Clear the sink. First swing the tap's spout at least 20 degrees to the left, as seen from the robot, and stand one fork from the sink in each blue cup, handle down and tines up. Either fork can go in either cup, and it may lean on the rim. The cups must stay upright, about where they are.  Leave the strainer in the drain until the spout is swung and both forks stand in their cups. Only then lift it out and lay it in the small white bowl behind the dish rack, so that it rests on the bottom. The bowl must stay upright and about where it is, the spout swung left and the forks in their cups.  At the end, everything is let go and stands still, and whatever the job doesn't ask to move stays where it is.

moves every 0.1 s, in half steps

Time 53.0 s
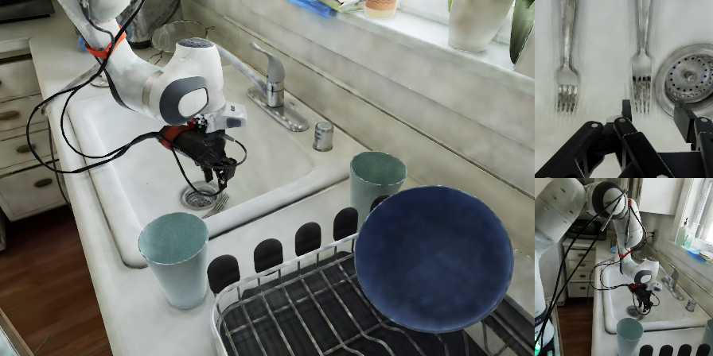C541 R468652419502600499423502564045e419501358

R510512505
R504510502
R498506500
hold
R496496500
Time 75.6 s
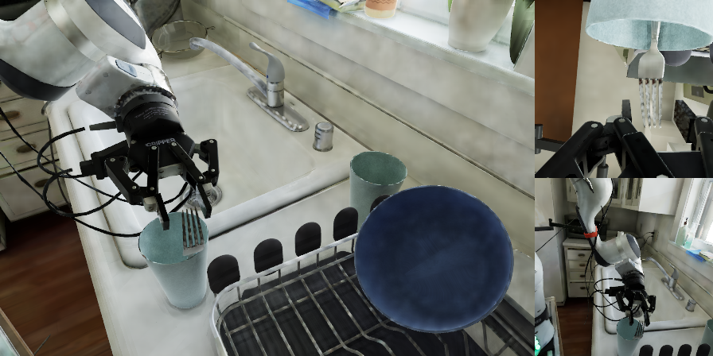C541 R475578320541528413589510545045e391470321

R459458624502486514500
R480480633505470531500
R500502629507456545500
R520526619510446555500
R528540614512442562500
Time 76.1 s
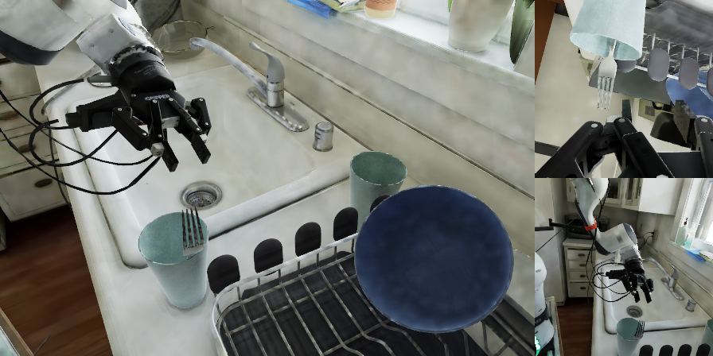C541 R474578346552543426572524565045e388470321

R530544612512440562500
R534544612512438562500
R535546610514438562500
R535548608513438564500
R537556608513438564500
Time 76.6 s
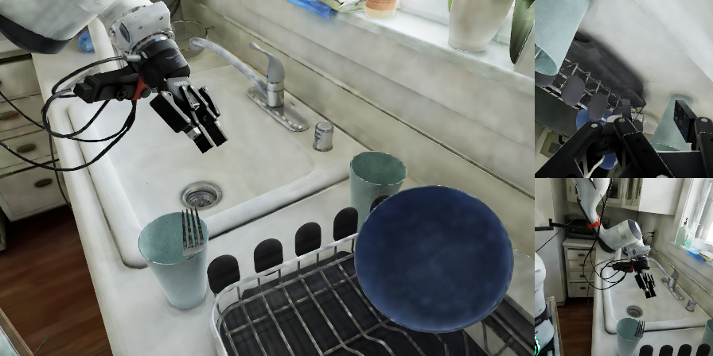C541 R479587368554570453529536589045e389470320

R537564610512438562500
R539590611510436559500
R540612611510436559500
R541642607508438557500
R542664601508440555500
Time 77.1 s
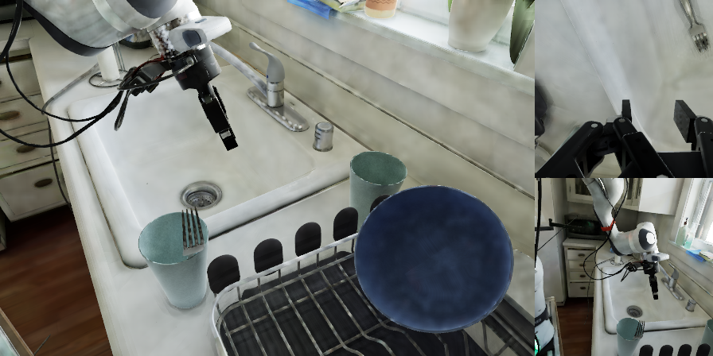C541 R483602388534592480480528594045e397474329

R541682591507444549500
R535694584505448545500
R528702575506454541500
R525704569508458539500
R520688562509464533500
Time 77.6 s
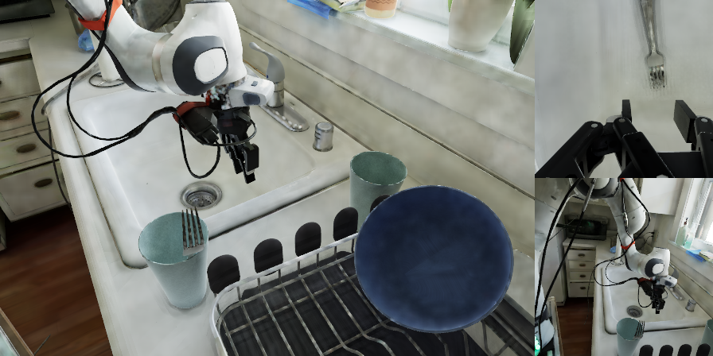C541 R487633401513599491448514584045e416490347

R518668556509468529500
R514616542506478521500
R509570531505488513500
R504532523505494509500
R496512518503496506500
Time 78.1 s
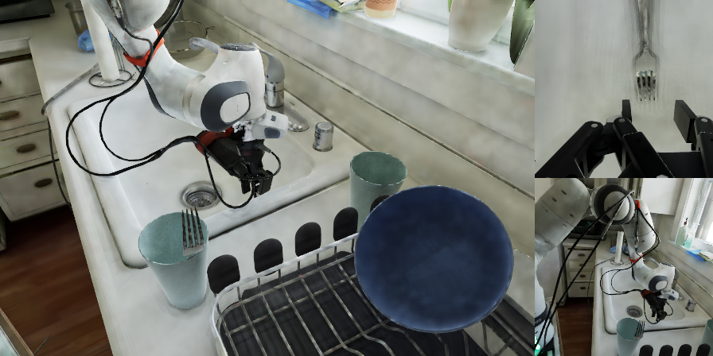C541 R490650406505600494438507578045e428503352

R493506511503498506500
R489508507501498506500
R490510501
R492510497
R496508498
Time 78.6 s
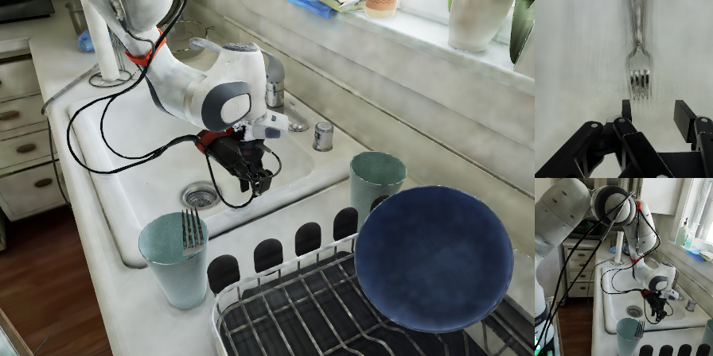C541 R489651407503600496437505578045e429504351

R498504498
hold
hold
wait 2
R502528498
R506558499
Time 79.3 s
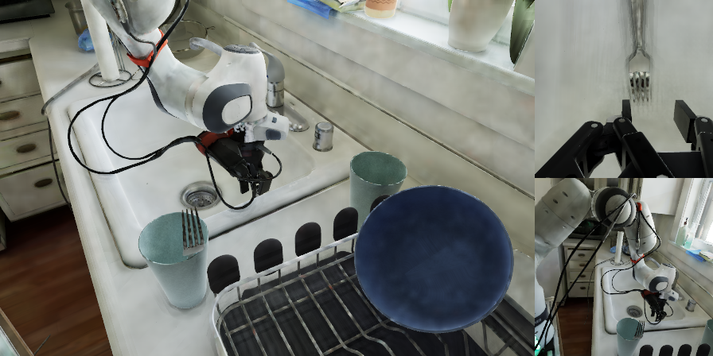C541 R489652407502600495437505578045e430505352

R508586499
R514604499498500498500
R518592502
R522576504501500494500
R521544506501498492500
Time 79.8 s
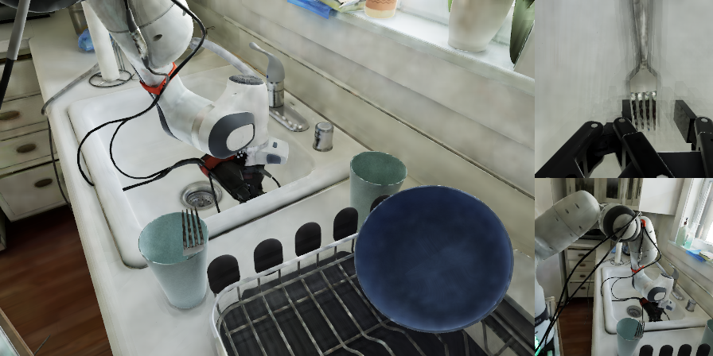C541 R488667406499600493437505578045e434515355

R519522508503498492500
R517506508503498492500
R515500506501498492500
R512500503501498494500
R510500501501498494500
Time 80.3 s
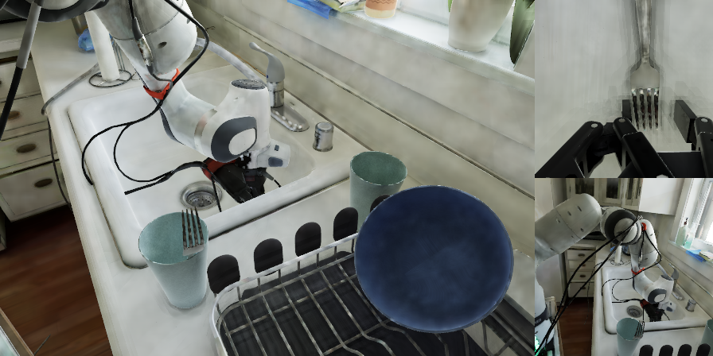C541 R490669407500600494437504578045e435517356

R508502501501498494500
R506502499
hold
hold
hold
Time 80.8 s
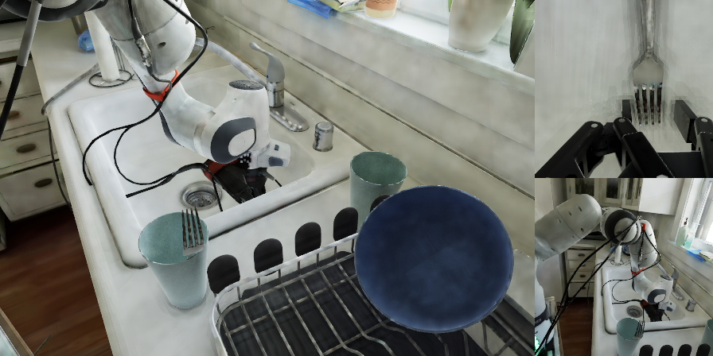C541 R491669407502600495437506577045e434518357

hold
R498498498
R496498498
R496498498
R496498498
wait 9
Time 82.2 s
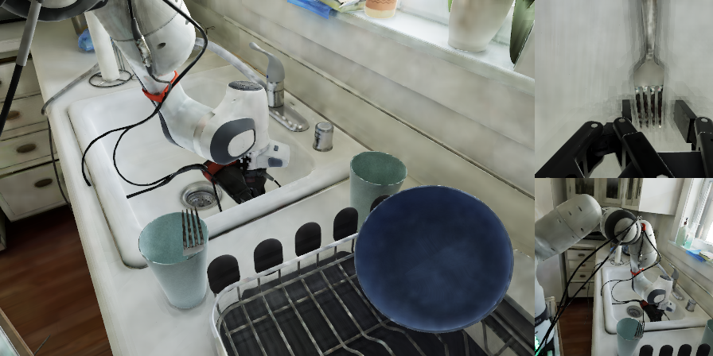C541 R491670407503600494437506577045e434518357

R500498500500500500460
R500498500500500500460
R500500500500500500460
R498500500500500500467
R498500500500500500476
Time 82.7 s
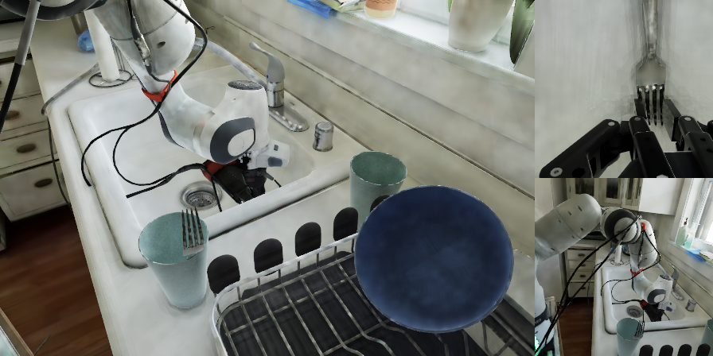C541 R491669406503600494437506577023e434517357

R500500500500500500477
R500500500500500500477
R500500500500500500477
R500468500
R502436500500502500490
R504386498498508496490
R503346494498514496490
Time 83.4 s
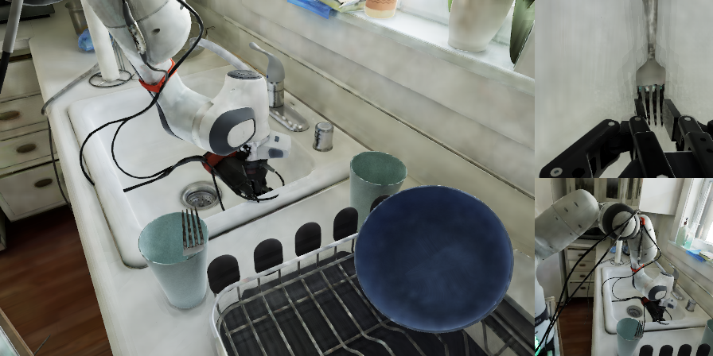C541 R492661408505600496438506579023e431512355

R499320488495520493490
R496308481495522493490
R496308477493528489490
R499314474493532487490
R512322467492544483490
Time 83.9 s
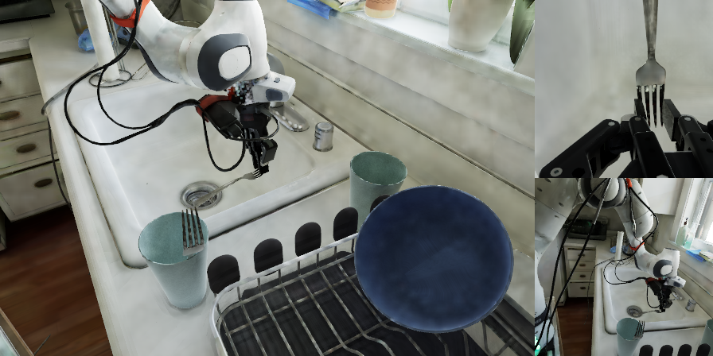C541 R496627407512599493453512587023e419492348

R522328464492552477490
R536340460493562473490
R544352460491568469490
R551368459491572467490
R556380464491574467490
